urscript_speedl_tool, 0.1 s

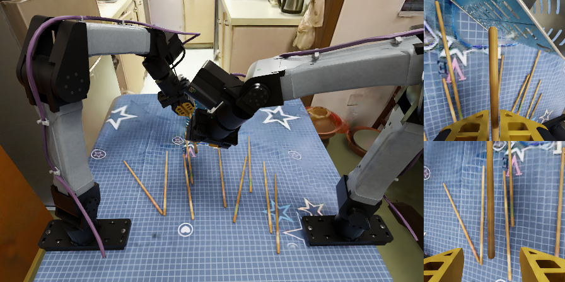R -22 401 472, -41 80 44, 91 40 13, 40. L -70 431 638, 45 89 5, 88 -45 15, 4. Camera 582, 0 65 76, 100 0 0

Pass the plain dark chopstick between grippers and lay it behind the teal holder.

speedl(in_tool([0.000, 0.000, 0.000, 0.00, 0.00, 0.00]), a=5) # right
rq_move(147) # right
speedl(in_tool([0.003, 0.001, 0.003, 0.00, 0.00, 0.00]), a=5) # left
rq_move(255) # left
